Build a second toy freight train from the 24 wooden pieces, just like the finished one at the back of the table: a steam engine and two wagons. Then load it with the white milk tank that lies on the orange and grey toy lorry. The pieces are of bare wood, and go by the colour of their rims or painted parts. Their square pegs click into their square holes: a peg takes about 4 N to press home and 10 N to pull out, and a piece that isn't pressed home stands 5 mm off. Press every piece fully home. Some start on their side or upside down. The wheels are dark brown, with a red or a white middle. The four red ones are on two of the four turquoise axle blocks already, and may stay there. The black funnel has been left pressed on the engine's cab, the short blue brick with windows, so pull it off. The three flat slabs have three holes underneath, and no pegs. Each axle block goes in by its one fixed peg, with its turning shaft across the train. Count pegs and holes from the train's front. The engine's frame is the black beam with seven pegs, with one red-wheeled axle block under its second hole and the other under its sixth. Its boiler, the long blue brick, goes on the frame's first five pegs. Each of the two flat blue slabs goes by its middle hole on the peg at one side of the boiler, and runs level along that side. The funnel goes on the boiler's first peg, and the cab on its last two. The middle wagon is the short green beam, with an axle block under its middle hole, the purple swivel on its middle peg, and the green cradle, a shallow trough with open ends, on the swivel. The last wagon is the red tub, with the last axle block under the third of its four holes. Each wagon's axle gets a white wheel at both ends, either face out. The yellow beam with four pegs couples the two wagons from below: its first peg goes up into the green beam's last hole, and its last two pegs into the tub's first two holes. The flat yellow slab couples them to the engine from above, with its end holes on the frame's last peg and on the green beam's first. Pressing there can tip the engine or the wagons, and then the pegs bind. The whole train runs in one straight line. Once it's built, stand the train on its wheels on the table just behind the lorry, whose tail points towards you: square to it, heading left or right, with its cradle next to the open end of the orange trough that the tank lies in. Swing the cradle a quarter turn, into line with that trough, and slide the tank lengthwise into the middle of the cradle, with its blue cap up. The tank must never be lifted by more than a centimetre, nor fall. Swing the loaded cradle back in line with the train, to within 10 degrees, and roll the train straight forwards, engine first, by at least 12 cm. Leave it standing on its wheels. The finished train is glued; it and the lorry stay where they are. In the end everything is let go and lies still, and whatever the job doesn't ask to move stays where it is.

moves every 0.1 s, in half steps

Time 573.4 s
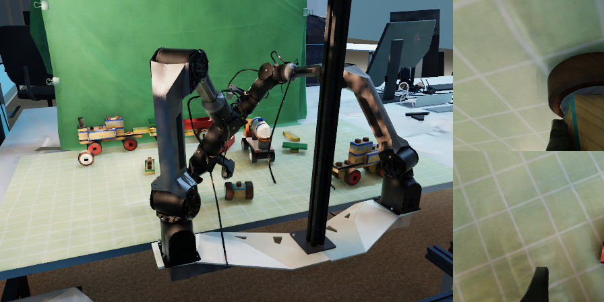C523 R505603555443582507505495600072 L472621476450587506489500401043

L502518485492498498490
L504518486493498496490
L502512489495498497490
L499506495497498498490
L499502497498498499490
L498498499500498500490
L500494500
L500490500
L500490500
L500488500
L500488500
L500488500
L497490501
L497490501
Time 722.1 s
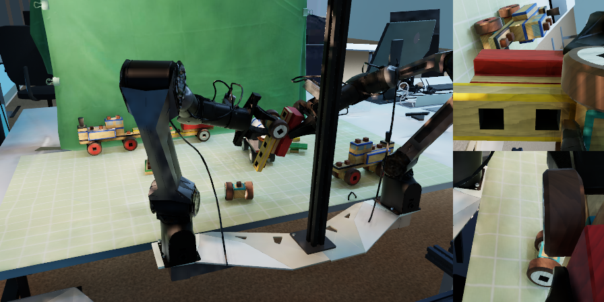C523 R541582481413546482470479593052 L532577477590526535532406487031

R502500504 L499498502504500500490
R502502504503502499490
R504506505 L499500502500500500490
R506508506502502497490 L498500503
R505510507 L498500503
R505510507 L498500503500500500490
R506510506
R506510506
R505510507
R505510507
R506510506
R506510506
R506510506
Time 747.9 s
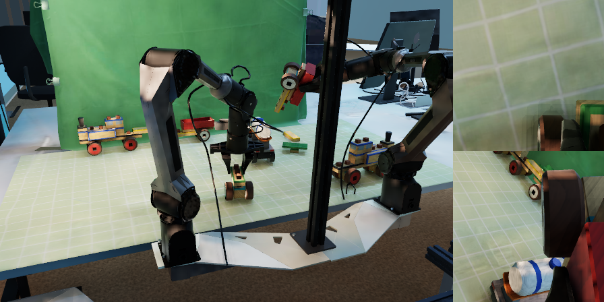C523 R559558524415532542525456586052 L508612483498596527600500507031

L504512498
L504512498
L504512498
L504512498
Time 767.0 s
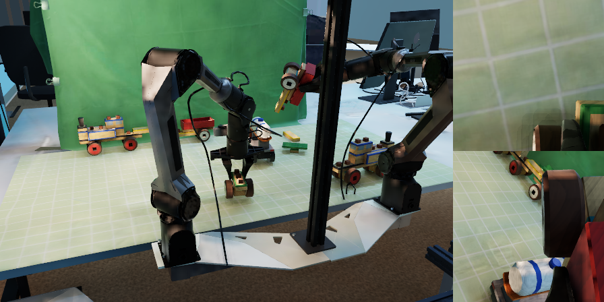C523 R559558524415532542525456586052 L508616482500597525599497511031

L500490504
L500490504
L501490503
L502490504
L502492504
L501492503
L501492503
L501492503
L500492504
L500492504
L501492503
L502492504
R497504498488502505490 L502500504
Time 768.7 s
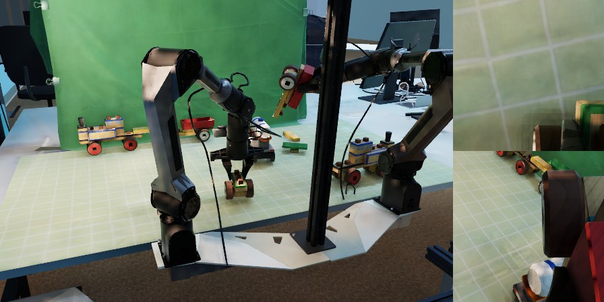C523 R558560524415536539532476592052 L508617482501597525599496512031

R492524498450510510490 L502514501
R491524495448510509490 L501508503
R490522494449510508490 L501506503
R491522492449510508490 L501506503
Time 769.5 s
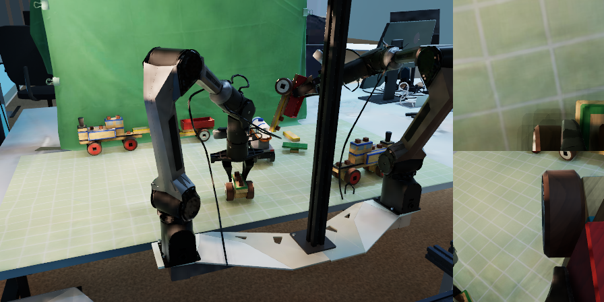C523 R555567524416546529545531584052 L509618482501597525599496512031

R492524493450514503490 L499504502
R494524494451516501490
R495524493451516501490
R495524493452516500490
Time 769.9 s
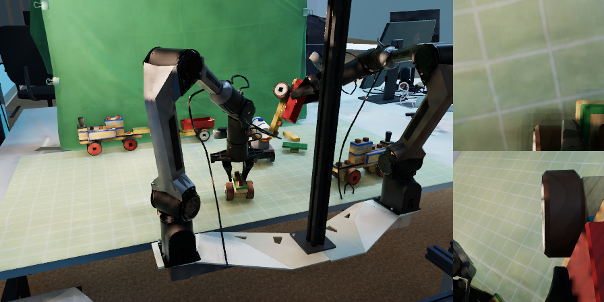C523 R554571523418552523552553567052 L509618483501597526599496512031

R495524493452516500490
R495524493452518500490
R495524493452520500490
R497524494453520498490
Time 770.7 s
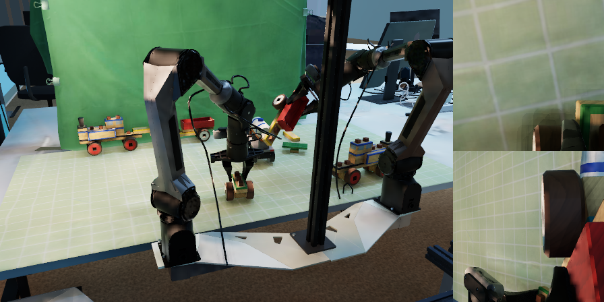C523 R553578522422562512563576517052 L509618483501596526599496511031

R498524492455522494490
R500524493456522493490
R501526491456522493490
R501526491457524491490
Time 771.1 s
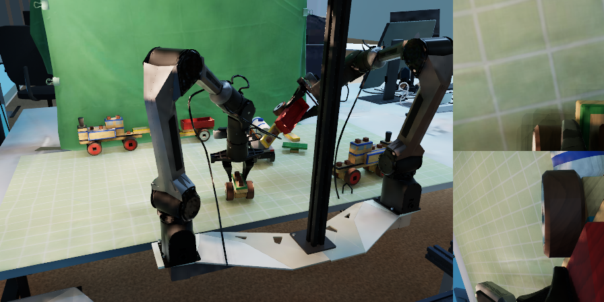C523 R552582522425566507565575489052 L509618483501596526599496511031

R501526491457524491490
R501526491458526489490
R501524491458526489490
R502526492459526487490
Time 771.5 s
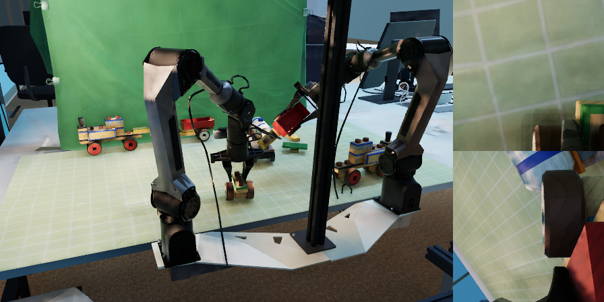C523 R552585521429571502565566461052 L509618483501596526599496511031

R502526492459526487490
R503526490460528486490
R503526490458528485490
R505526491460528486490
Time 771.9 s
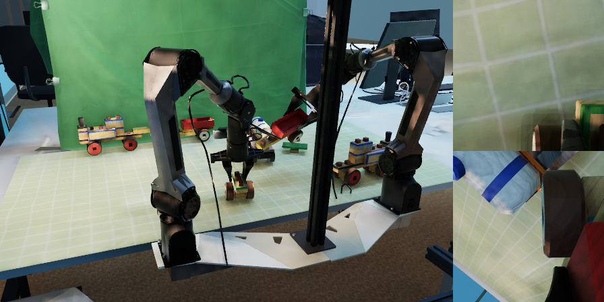C523 R552589521434575496560550437052 L509618483501596526599496511031

R505526491461530484490
R506526490461530484490
R506524490462530482490
R506526490462530482490
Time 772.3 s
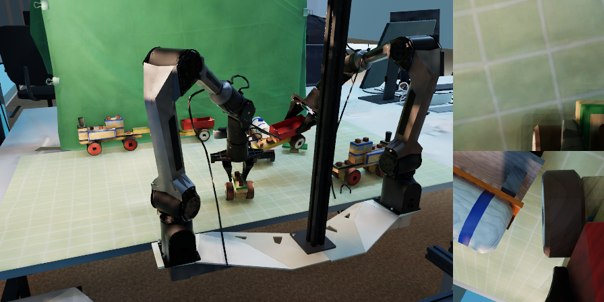C523 R552593520439578491550530419052 L509618483501596526599496511031

R506526490463530481490
R512546488464530479490
R516562484465528477490
R516572484474520480490
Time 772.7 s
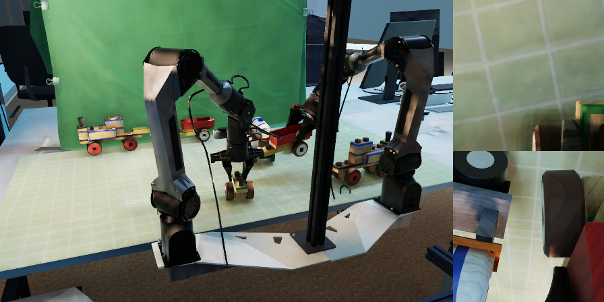C523 R553599519445582485537508408052 L509618483501596526599496511031

R515572486485512486490
R513558489493504492490
R510548494
R505540496
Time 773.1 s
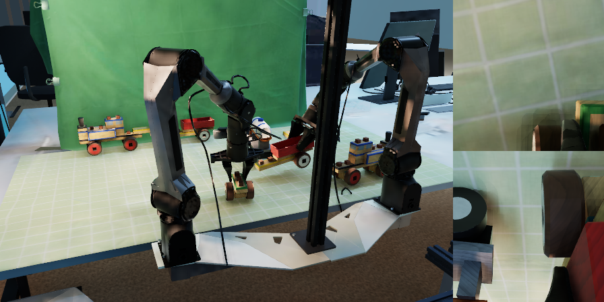C523 R555607518448584484534503406052 L509618483501596526599496511031

R504536493
R503528495
R504524493
R504524493
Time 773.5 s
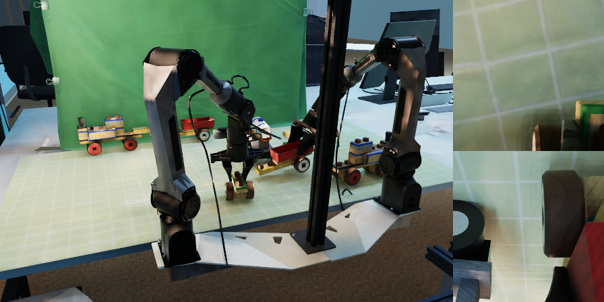C523 R555611518448584484534503406052 L509618483501596526599496511031

R504522493
R504524493
R504524493
R504520493
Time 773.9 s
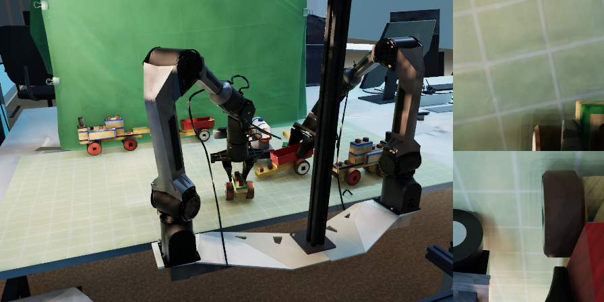C523 R555614518448584484534503406052 L509618483501596526599496511031

R505514491
R505510491
R505508491
R505508491
R505508491
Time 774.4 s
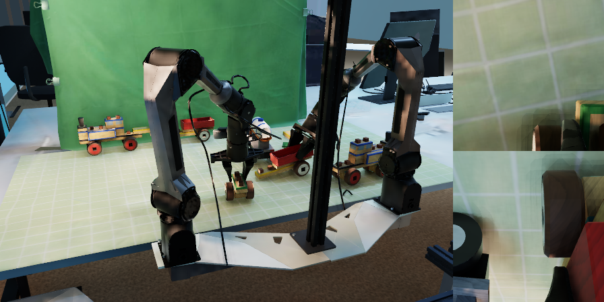C523 R555614518448584484534503406052 L509618483501596526599496511031

R504508493
R504508493
R504508493
R504508493
R504508493
R504506493
R506506494
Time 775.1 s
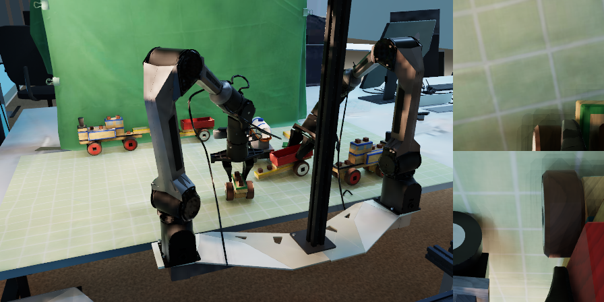C523 R554614518447583484534503406052 L509618483501596526599496511031

R506506494
R506506494
R506506494
R506506494499500497522
R505506496499500497522
R505504496499500497515
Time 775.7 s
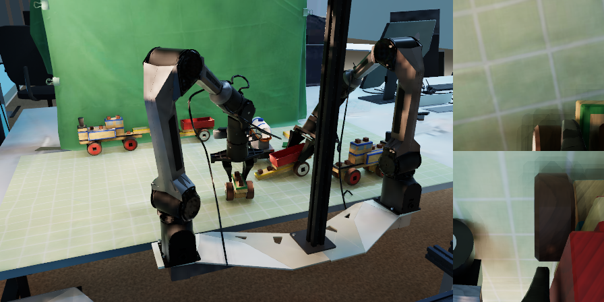C523 R555615517448584483534502406071 L509618483501596526599496511031

hold
R500498504
R500496504
R500496504
R507474508
R515450511
R508428509501498498506
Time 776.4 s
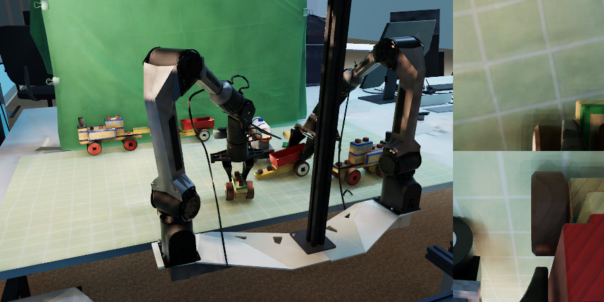C523 R556612517449584483534502406073 L509618483501596526599496511031

R504416509503496495506
R476434502506496485500
R456454495508498479500
R448470493509500477500
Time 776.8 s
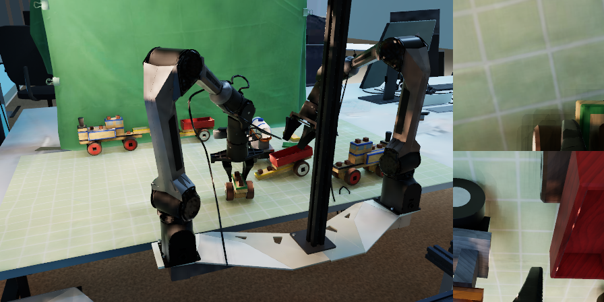C523 R552604517456588484537502407078 L509618483501596526599496511031

R464480498506502482500
R475498499505504484500
R482512499503504488500
R484516500504504489500
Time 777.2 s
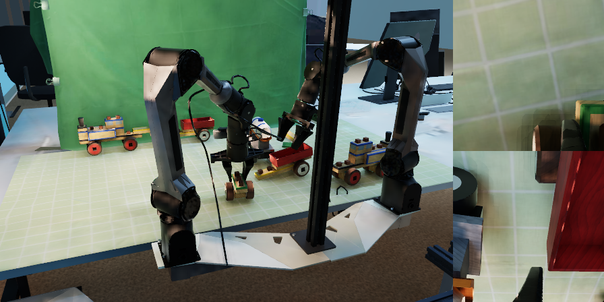C523 R548604514464592485537499407078 L509618483501596526599496511031

R485512503505504491500
R484510507506506494500
R486508508506506494500
R486508508505504496500
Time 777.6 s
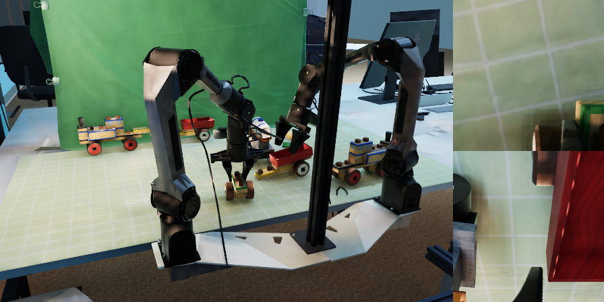C523 R546607513468594487536499407078 L509618483501596526599496511031

R487508506503504495500
R489504507505504496500
R491500508
R491494511
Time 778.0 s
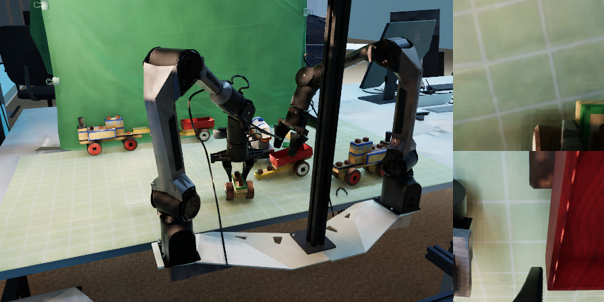C523 R546609513470595488535499406078 L509618483501596526599496511031

R493494512
R494492510
R494492510
R494492510
R494492510
R494492510
R495494509
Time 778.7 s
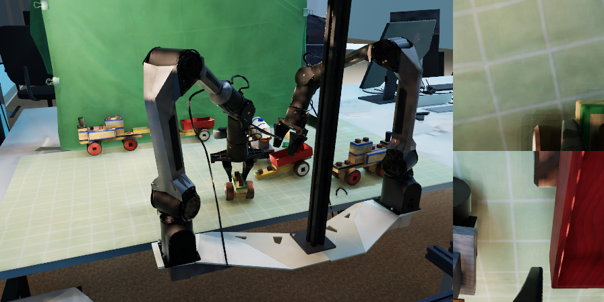C523 R545608514470595489534500406078 L509618483501596526599496511031

R496496507
R498498503
hold
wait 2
R493516500
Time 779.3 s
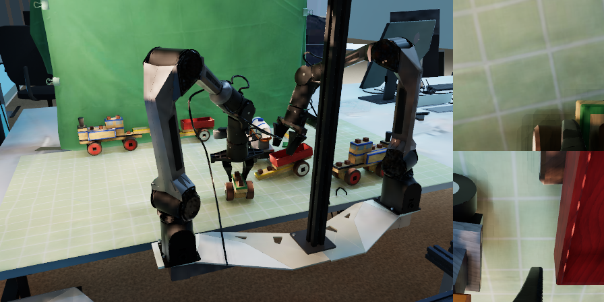C523 R545608514470595489534500406078 L509618483501596526599496511031

R488532500500502500500
R487538499
R493530496498504499500
R495526493
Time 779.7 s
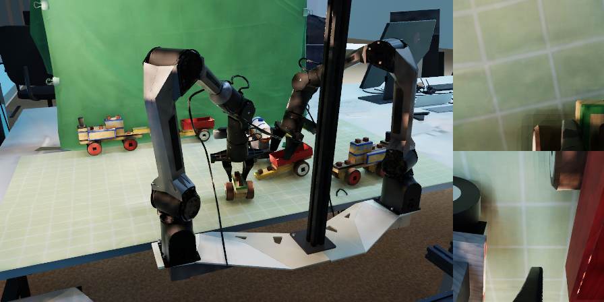C523 R543613515470595491534502406078 L509618483501596526599496511031

R495524493
R495526493
R496524491
R496520491
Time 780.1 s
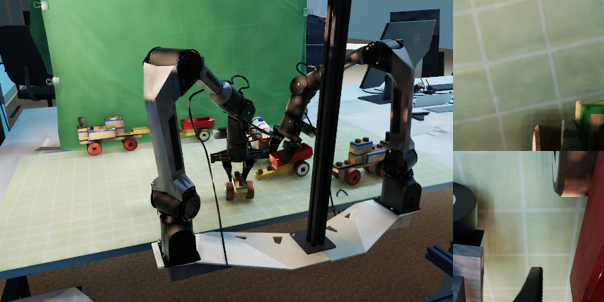C523 R542616515471595491533501406078 L509618483501596526599496511031

R496518491
R496520491
R498518492
R501514491
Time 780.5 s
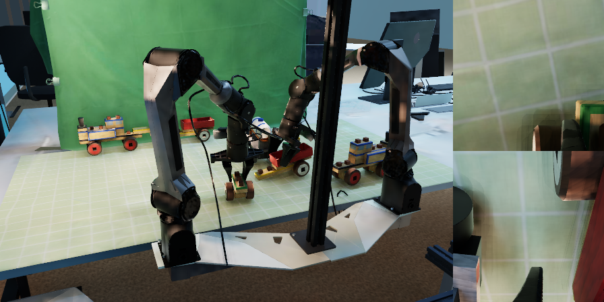C523 R541618515470595491532501405078 L509618483501596526599496511031

R501508491
R502506492
R502504492
R502504492
R502504492
R502504492
R502504492
R502504492
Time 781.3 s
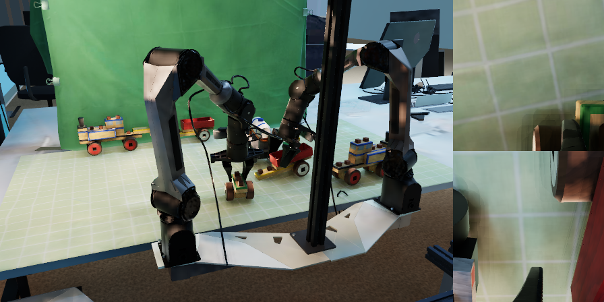C523 R541619514470595491532501405078 L509618483501596526599496511031

R503504495
R501502498
hold
R500500500500500500462
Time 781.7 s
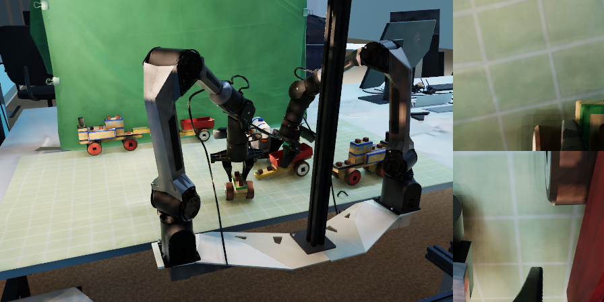C523 R541619514471595490532500405071 L509618483501596526599496511031

R500500500500500500462
R500500500500500500476
R500500500500500500490
R500500500500500500490
R500500500500500500490
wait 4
R500478500 L500478500502502501490
R500454500 L500454500
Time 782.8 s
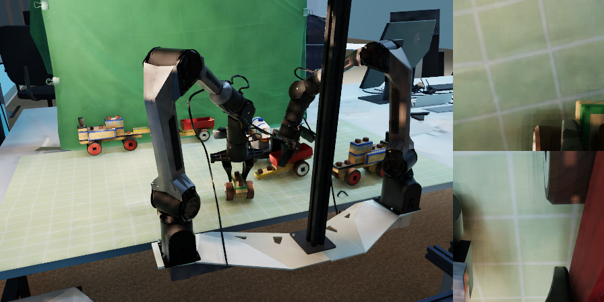C523 R541619514471595490532500405052 L508618482500597526599497512031

R503434499510494503490 L495446504506510510490
R507418500518488506490 L497438512513518517490
R513416498530482508490 L503440527522526522490
R515418497537476508490 L500446535526530527490
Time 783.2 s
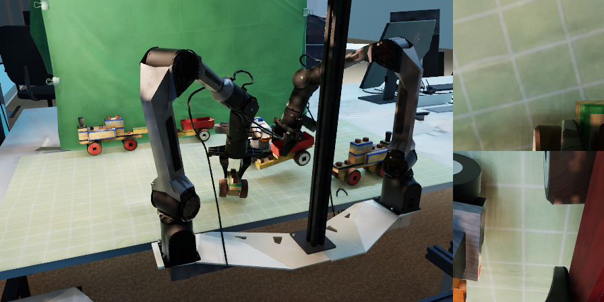C523 R542608513468595496538509408052 L505614480490596527600509503031

R519422495541474510490 L502448540530530529490
R524426495542474508490 L504446544532530528490
R523430497543474509490 L510442547535530527490
R517430503545474510490 L513440549535530527490
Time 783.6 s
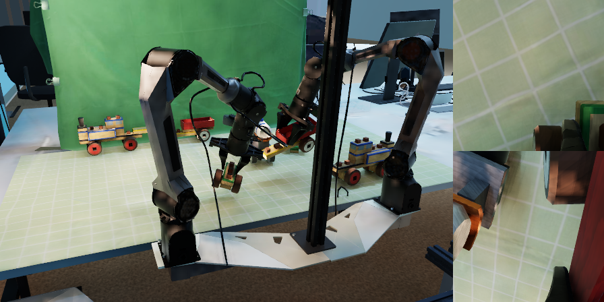C523 R546598511464593510550528418052 L504610484480589541595527488031

R508432509547474511490 L518438548536528526490
R503434515549472512490 L521436547537528524490
R492436521549472512490 L528430547540528523490
R483438525549472512490 L534428545541528521490
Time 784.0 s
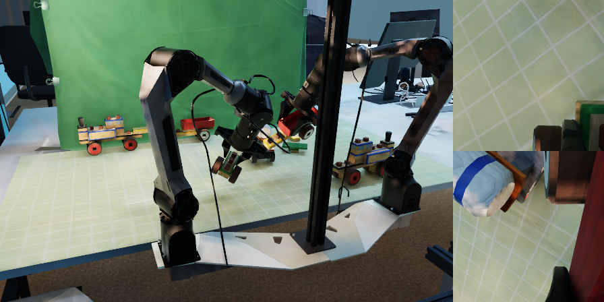C523 R546590512457587524559547435052 L506604490475577558587544479031

R472440528549472512490 L538424543541528521490
R464440530549472512490 L542422539542528520490
R456438528549472512490 L549418535543528518490
R453434526550472513490 L554414531545530515490
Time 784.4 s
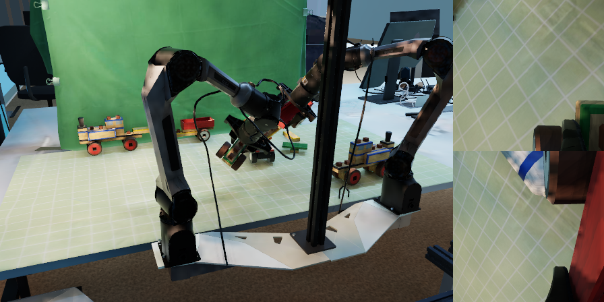C523 R541584515450579536565561456052 L511596494477561575577559475031

R451432520548472514490 L558412527544530512490
R455434518543474514490 L557414522541526510490
R464444514532480512490 L547426516534520506490
R477454512523488509490 L540434519530516501490
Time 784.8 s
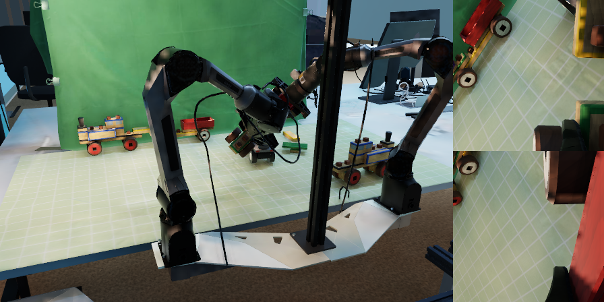C523 R536580516443571541567569474052 L518589496484548587569568475031

R485462510514494508490 L538442522526514499490
R489468507512496507490 L534448522523510500490
R491470508510496506490 L525458524517508498490
R491470508509496508490 L517464526514504496490
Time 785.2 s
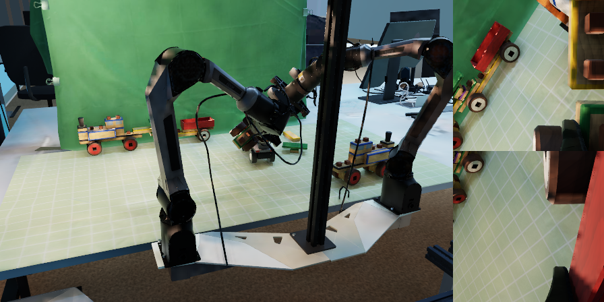C523 R536579517442570542568570477052 L521585499488539591565573477031

R491472508509498508490 L512468528511502493490
R489470507509498508490 L513470529509502492490
R490472506508498507490 L515470525509502492490
R492472507508498507490 L516470523508502491490
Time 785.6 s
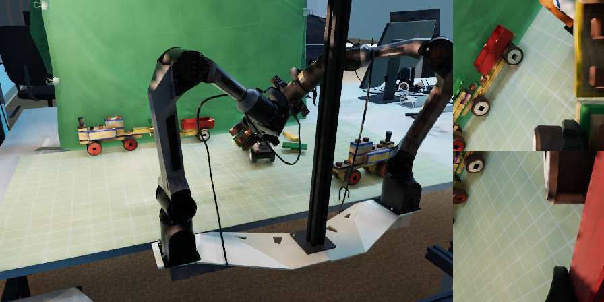C523 R535579517442570542567570477052 L521586502488538592564573478031

R492472507508498507490 L517470526508502491490
R492472507508498507490 L517468522508504491490
R492472507508498507490 L519466518508504491490
R492472507508498507490 L520464514509504492490
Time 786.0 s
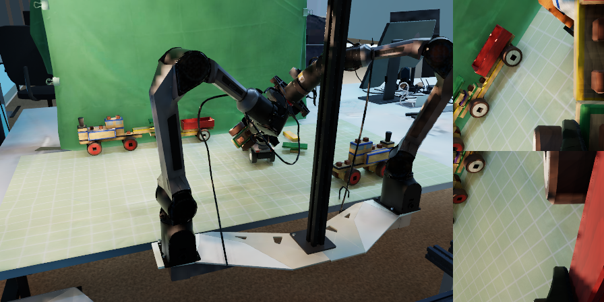C523 R535578517442569542567570477052 L521587503488539591564573477031

R492472507508498507490 L518464513509502492490
R492476507508498507490 L516462512509502492490
R495482504506498506490 L516462512508502491490
R498488503 L516462512508502491490
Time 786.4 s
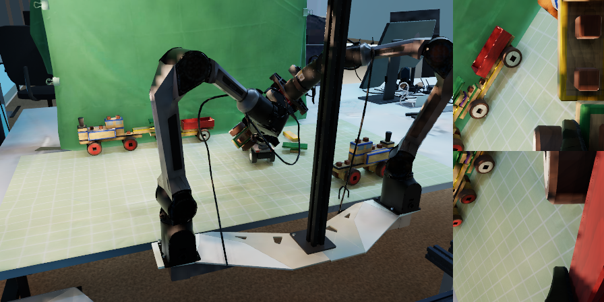C523 R534576517440567543566572479052 L521587503488538592564573477031

R499490502 L516462512508502491490
R500492500 L516462512508502491490
R500492500 L516462512508502491490
R502492501 L512468507507502492490
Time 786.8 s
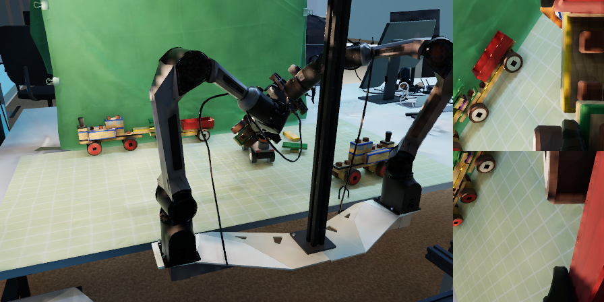C523 R534576517440567543566572479052 L522584504489537592566572479031

R502492501 L507478504505502496490
R500492500 L503486502
R500492500 L502490501
R500492500 L502492501
R502492501 L502492501
R500492500 L502492501
R500492500 L502492501
R500492500 L502492501
R501492503 L502492501
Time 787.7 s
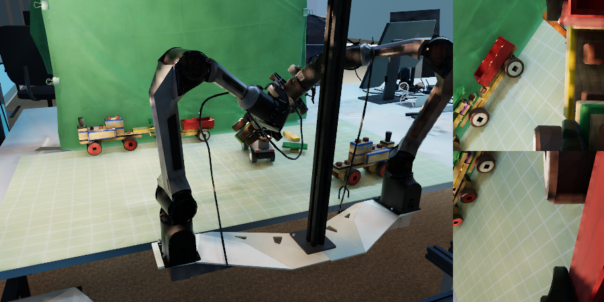C523 R534576517440567543566572480052 L523583505490536593567571479031

R501492503 L500494500
R500492500
R500492500
R500492500
R500492500
R500492500 L500502504
R500492500 L499506509
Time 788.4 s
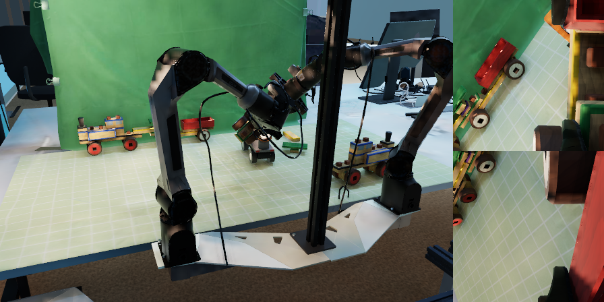C523 R534576517440567543566572480052 L523582505491536593567571479031

R502492501 L500508512
R502492501 L502510513
R502492501 L505508512
R500492500 L506506510
